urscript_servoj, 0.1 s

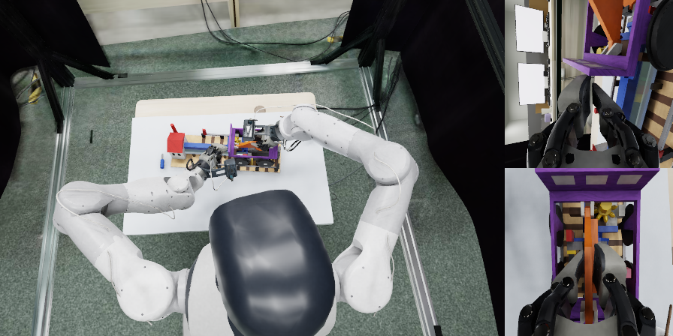R joints 17 -66 -46 -79 1 -34 14, 495 -18 142, 9 64 -76, 99 -12 2, 8. L joints 6 -45 40 -108 81 33 -20, 487 96 140, 77 -56 -32, -43 -7 -90, 0. Camera 9 16 1235, 33 -2 -94, -5 -100 0
servoj([0.2968, -1.1533, -0.7969, -1.3837, 0.0193, -0.5874, 0.2458]) # right
rq_move(238) # right
servoj([0.1038, -0.7836, 0.7013, -1.8893, 1.4114, 0.5823, -0.3479]) # left
rq_move(255) # left

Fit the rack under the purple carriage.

servoj([0.2729, -1.1236, -0.7930, -1.3888, -0.0224, -0.5888, 0.1826]) # right
rq_move(255) # right
